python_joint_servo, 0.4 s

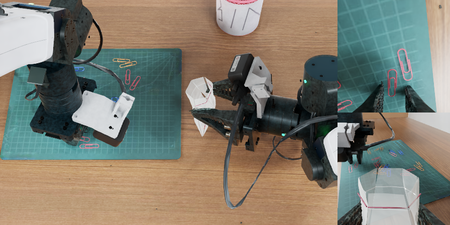R joints 13 123 40 63 -56 -15, 368 -15 70, 32 93 -19, 94 -33 -2, 48. L joints -10 115 74 -52 0 95, 337 193 16, -7 1 -100, -97 23 7, 22. Camera -22 7 715, 50 5 -87, 4 -100 -3
right.servo_j([0.233, 2.144, 0.702, 1.105, -0.977, -0.260])
right.gripper.move(0.048)
left.servo_j([-0.175, 2.012, 1.290, -0.905, -0.001, 1.657])
left.gripper.move(0.022)

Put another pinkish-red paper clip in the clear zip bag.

right.gripper.move(0.043)
left.servo_j([-0.174, 2.051, 1.295, -0.906, 0.005, 1.658])
left.gripper.move(0.017)
